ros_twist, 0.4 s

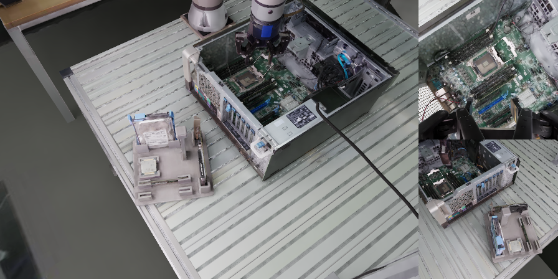R 399 -97 190, -5 5 -100, 55 84 1, 60. Camera 880 -586 889, -42 28 -86, 56 83 0

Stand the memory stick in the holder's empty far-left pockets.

twist: {linear: {x: 0.013, y: 0.019, z: -0.140}, angular: {x: -0.09, y: -0.04, z: -1.36}}
gripper: {position: 0.027}
